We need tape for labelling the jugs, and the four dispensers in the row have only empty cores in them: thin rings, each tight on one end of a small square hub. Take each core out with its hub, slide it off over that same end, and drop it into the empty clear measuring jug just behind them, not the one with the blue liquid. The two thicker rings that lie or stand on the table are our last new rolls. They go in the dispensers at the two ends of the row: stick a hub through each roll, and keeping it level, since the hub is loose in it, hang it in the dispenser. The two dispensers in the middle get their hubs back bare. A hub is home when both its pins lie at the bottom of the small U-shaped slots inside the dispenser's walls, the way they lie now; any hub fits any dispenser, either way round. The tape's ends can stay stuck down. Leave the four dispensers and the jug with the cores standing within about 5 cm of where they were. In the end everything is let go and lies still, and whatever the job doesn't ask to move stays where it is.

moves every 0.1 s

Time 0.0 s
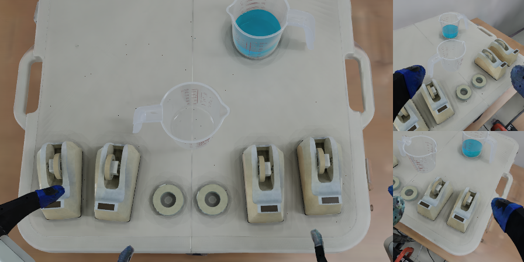C573 R536636268460543581588496546094e560595177 L469625267561529574578495437093e426593178

L496505504496497501500
L491509508493494503500
R499498500 L486512513490490504500
L484514516488488505500
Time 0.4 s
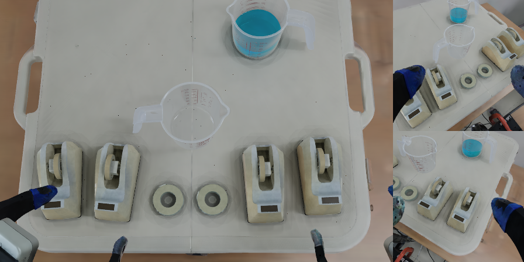C573 R536636268460543581588496546094e560595177 L465631269552542574584491447093e427595180

L483514518487488505500
L483513518487488505500
L483513518488488505500
L484514518487489505500
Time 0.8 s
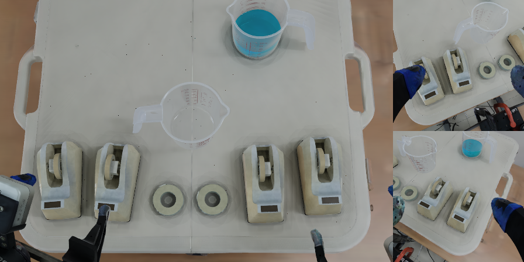C573 R536636268460543581588496546094e560595177 L457638276534561572593490464093e427600186

L484515518487488505500
L483516518487488505500
L484516517487488504500
L482516518487488505500
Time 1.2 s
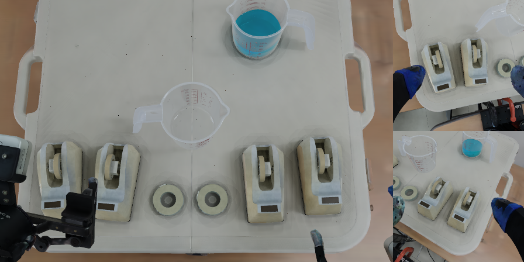C573 R536636268460543581588496546094e560595177 L450645282518577562598491483093e428606197

L483516518486488505500
L483516518486487505500
L484519517488489505480
L486522514489490504480
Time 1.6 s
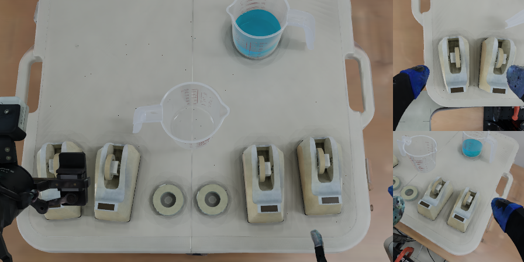C573 R536636268460543581588496546094e560595177 L443653288503588548600496501080e431610209

L490522509492493503466
L494518506495496502475
L496516503497497501466
L498513503499498501477
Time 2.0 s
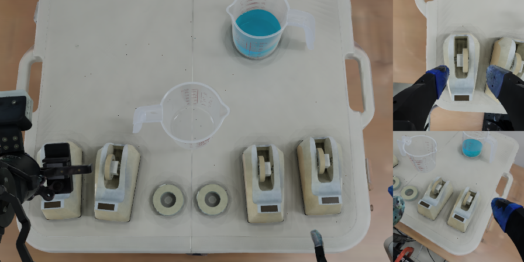C573 R536636268460543581588496546094e560595177 L441660290498591541600499507036e433611215

L498509501500499501481
L499506501500500500491
L498503500500500500495
L498502500
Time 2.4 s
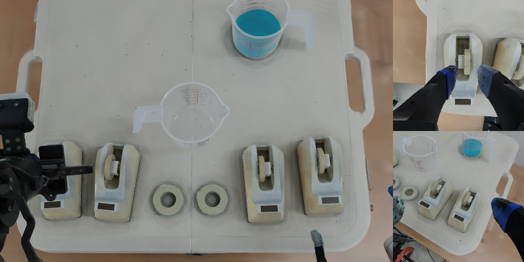C573 R536636268460543581588496546094e560595177 L441662290498591541600499508022e434611215

hold
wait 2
L499507499
L500514498
L501515498
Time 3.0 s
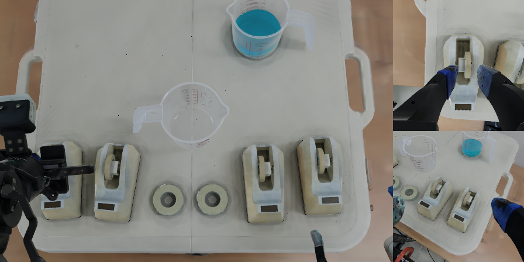C573 R536636268460543581588496546094e560595177 L441664290498591542600499508022e434612215

L502514497
L500511498
L500509499
L500505499
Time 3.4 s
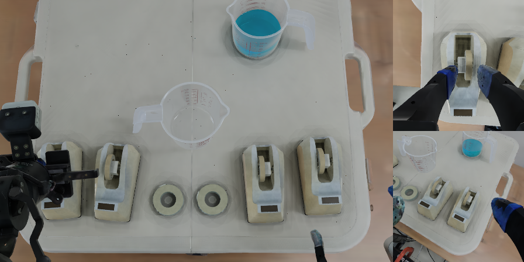C573 R536636268460543581588496546094e560595177 L441668290498591542600499508022e435612215

L501503499
L500501500500501501478
L500501500500501501478
L500500500500500500491
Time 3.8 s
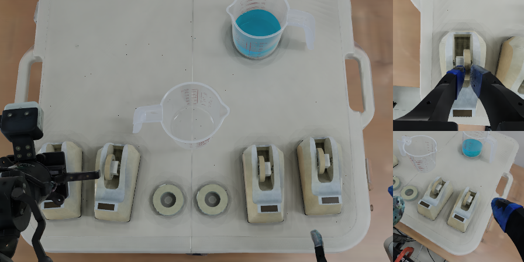C573 R536636268460543581588496546094e560595177 L441669290498591542600499508006e435612215

L499500500499500500494
L499500500500500500494
L499501500500500500494
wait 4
R496498506496499499495 L499496500
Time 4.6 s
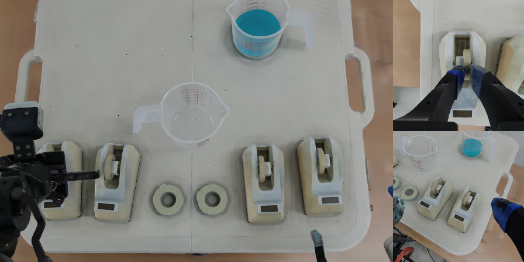C573 R536636268460544580589497546093e561595177 L441669290498591542600499507006e435612215

R493497511492498497495 L499491500
R490491516493497496492 L498479501
R490491517493498497495 L496468503
R490491517493498497493 L500461505503503505494
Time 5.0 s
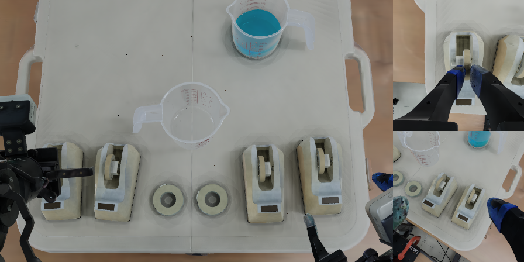C573 R533635273460557572587500549084e563599184 L440661289497592540600500506006e433611215

R490491517493497496495 L508459505505505508494
R490490517493497496493 L517470506506509511494
R491490517493498497495 L520480507507511514494
R491490517493498497493 L523489504506511514494
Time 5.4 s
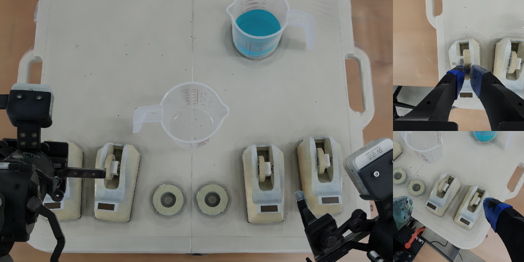C573 R529633278461568562586503551075e565603195 L444652290485587547598519496006e432611216

R491491517493497496494 L524492504506511513494
R491491518493497496492 L525494504506512513494
R492492518493498497495 L524494505506512513494
R492492518493499497493 L524494504505511513494
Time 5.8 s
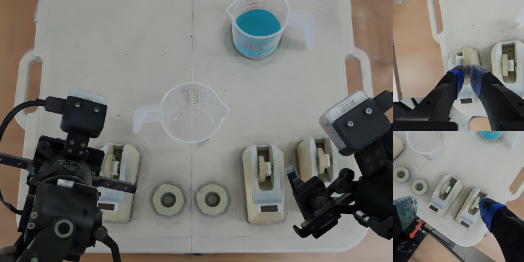C573 R526631283463577552584504554065e566606210 L452650292475579556590541483006e435612218

R492493517492499497495 L523495504505511513494
R490492517492498497493 L524495504505511513494
R490492517492498497495e501491540 L522496503505510513494
R490492517492498497493e502486540 L523495503505511513494
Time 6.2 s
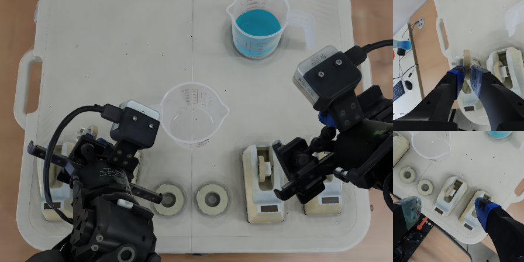C573 R521628289464584540582509556056e564605225 L460648293469568566577559475006e438613220

R495494517491498495495 L522496503505511514494
R494493517491499496492 L522496503505511514494
R489492516492498498494 L523496503505511514494
R489492516491498497492e498476535 L522496503505511514494e517505498
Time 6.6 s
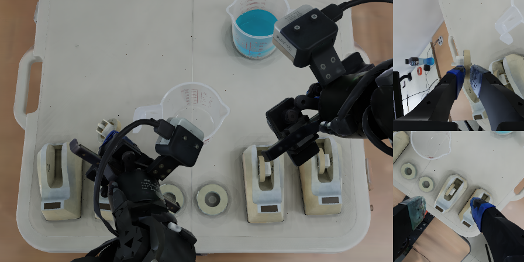C573 R518627294467591527581512557047e561600239 L468645295466555576557576471006e443614222

R490493517490498496495e501468537 L522496503505511514494e517505497
R488492521490498494491 L522499501504510513494
R485492523489499493493 L521499501504510514494
R468493518490498496492 L522497502504510514494
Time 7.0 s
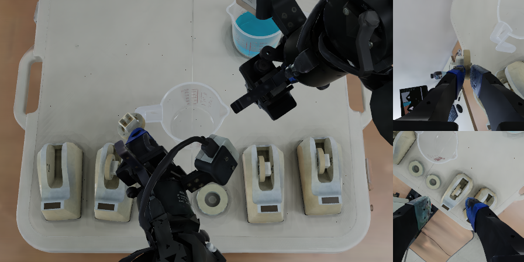C573 R512625301473596511580517557036e556589253 L475645296467543584536588469006e448615222

R460496515492499496495 L522494504505511514494
R449501506495499497500 L522495504505511514494e512501500
R444505500 L521496503505510514494e512502500
R453514497e470494508 L520497502504509512494
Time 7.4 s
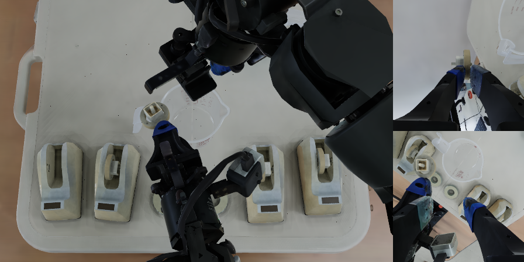C573 R491626303475597504580519557032e541584261 L483643297472530591512595472006e452615223

R465522495e479497504 L519498502504510513494
R486520497 L515496503504507509494
R496515497 L510497502502504505494
R500508499 L506497501501502502494
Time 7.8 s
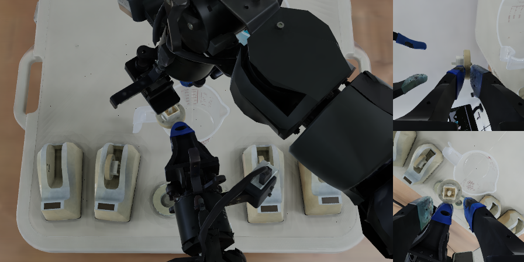C573 R485632302475597504580518558032e536583262 L487643297476524594498597475006e454615224

R501504499 L504497501
L503497501
L503497501
L503497501
L502497501
L502498501
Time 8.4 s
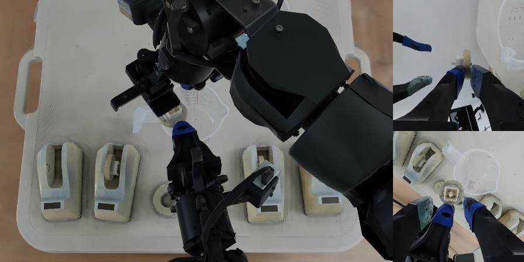C573 R485633302475597504580518557032e536584262 L488642298476523594498597475006e454615225

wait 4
R501507498500504499500
R502514495500507498500
R500515492500504498500
R499512493
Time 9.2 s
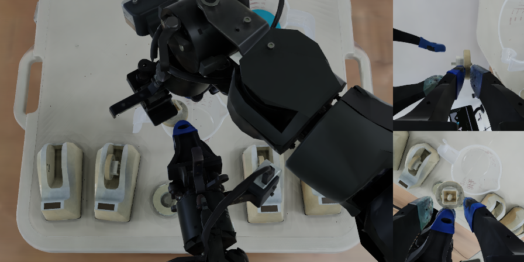C573 R485637300478597506584515552032e536586261 L488642298477523594498597476006e454615225

R499509496
R500507497
R500504498
R500502499
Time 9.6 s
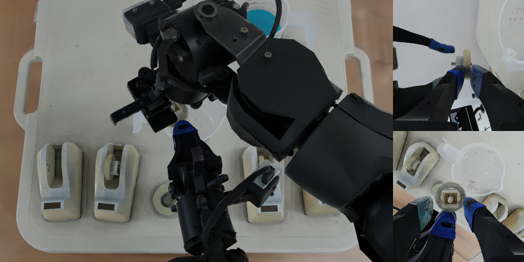C573 R485639300478597506584515552032e536587260 L488642298477523594498597476006e454615225

R500501499499500500468
R500501499499500500468 Le501501495
R500501499500500500484 Le501501495
R500500499500500500484
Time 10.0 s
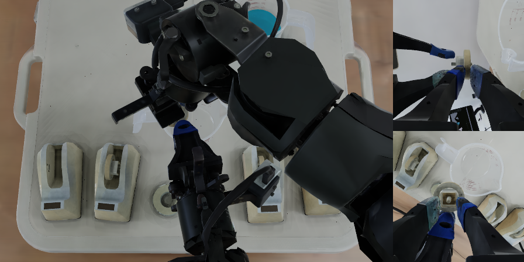C573 R485639300479597507585515551017e536587260 L488642298477523594498597476006e454615224

R499500498499500501484
R499498499 L500502499
R500496500 L500504498
R500495502 L500505498
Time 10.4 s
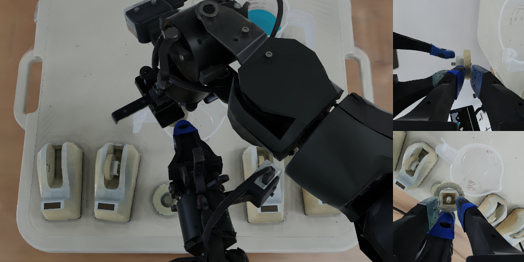C573 R485639300479597507585515551017e536587260 L488642298477522595497597476006e455615224

R499493502 L500507498
R499494501 L500507498
R500494501 L500507498
R500495500 L499507498
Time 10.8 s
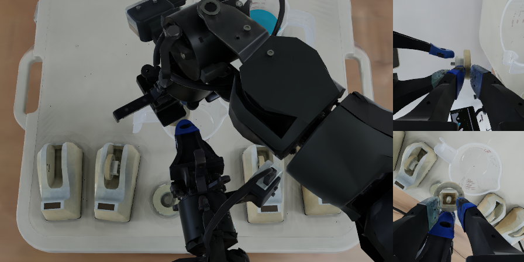C573 R486639300479598507585515551017e536587260 L489642298477520595497598478006e455615224

R499495500 L498507498
R498495500 L497507497
R498495500 L497507498
R498496500 L498506498
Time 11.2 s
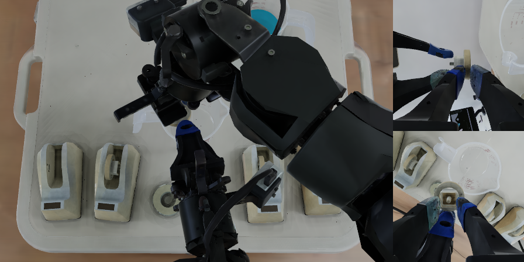C573 R486639300479598506585515551017e536587260 L489643298477522595498597477006e455615224

R498496500 L498505498
R499497501
L500498501
L501498501
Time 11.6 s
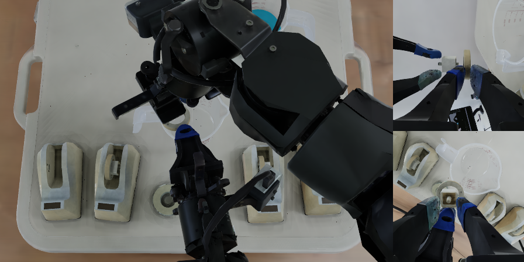C573 R486638300478597506585516551017e537586260 L489644297477523595498597476006e455615223

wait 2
R505491504503499502490 L500500502499499496494
R509481508506498505490 L501501504496497493494
R517466516510498509490 L501503506494495489494
R521457519512498511490 L504502507493495485494
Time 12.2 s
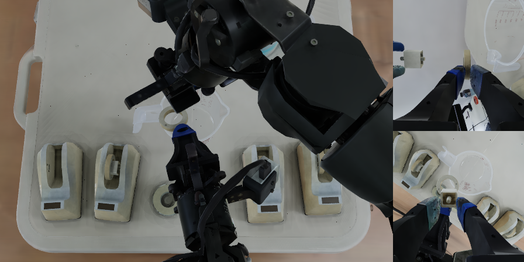C573 R488631302471595511582518554017e542586260 L488647298475531592506595470006e456615223

R524455517513498512490 L504501508492495484494
R524457513514497513490 L504499509493494484494
R527466501514498513490 L504499509493494484494
R528474489513498512490 L504500508492494484494
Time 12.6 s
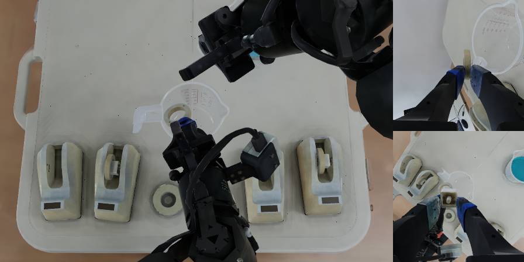C573 R499611307452582530576522561017e559584253 L489650300477550584532585458006e458615225

R531487473512497511490 L503499508493494485494e499497512
R532493464512497512490 L504499508493494484494e497496514
R534498458512497511490 L503497509494495485494
R534499456512497511490e539496429 L500499507493494486494
